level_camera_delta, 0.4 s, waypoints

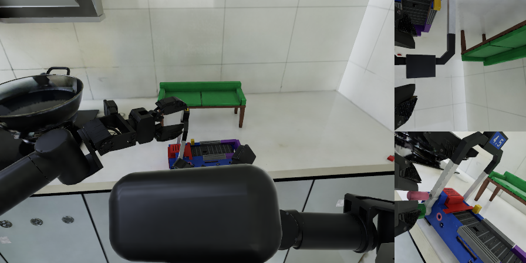R -46 496 549, -54 32 78, 56 83 5, 14. L -40 367 632, 79 14 60, 16 -99 2, 55. Camera 562, 0 55 83, 100 0 0

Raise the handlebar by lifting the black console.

R500500508500499500486 L501501501500500500501
